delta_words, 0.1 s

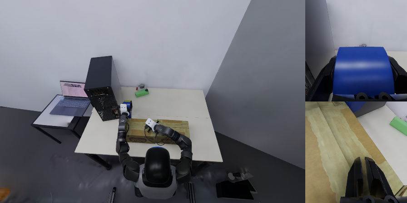R -45 888 495, -61 55 57, 53 -24 81, 4. L -215 806 646, 6 0 100, 100 -2 -6, 58. Camera 1055, -1 77 64, 100 1 0

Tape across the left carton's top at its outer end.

R right 11 down 19 near 3 tipnear 4 cw 1 tipright 2 open 1 L right 3 up 7 away 1 tipaway 1 close 28
